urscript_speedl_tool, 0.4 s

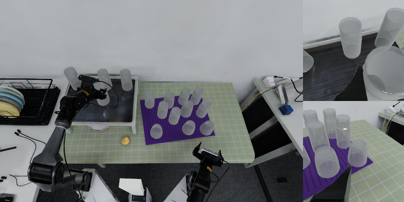R 332 916 262, 40 35 85, 91 -3 -42, 100. L -257 737 517, 23 62 75, 95 1 -30, 60. Camera 1084, 2 86 52, 100 -2 0

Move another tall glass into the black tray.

speedl(in_tool([0.000, 0.000, 0.000, 0.00, 0.00, 0.00]), a=5) # right
rq_move(0) # right
speedl(in_tool([0.006, -0.220, 0.094, 0.24, 0.01, -0.17]), a=5) # left
rq_move(158) # left
